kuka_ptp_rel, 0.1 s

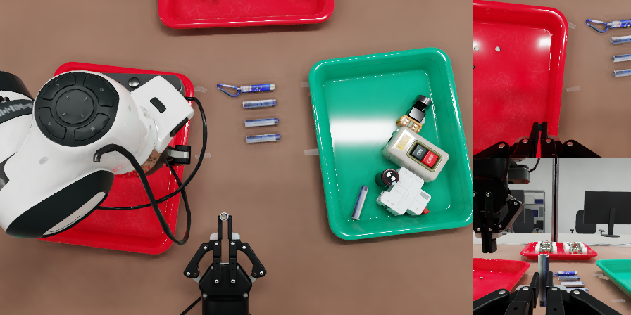R joints 65 50 23 -111 -104 78 155, 306 15 108, 100 -1 -1, -1 -100 0, 12. L joints -23 18 -22 -122 9 138 -48, 407 122 129, 1 -1 -100, -4 -100 0, 8. Camera 307 -18 865, 14 2 -99, -2 -100 -2

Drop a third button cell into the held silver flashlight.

R: GRIP(0.3)
L: PTP_REL {A1 -1.56, A2 -0.57, A3 -0.95, A4 1.43, A5 -0.27, A6 -1.96, A7 -2.16}
L: GRIP(0.1)
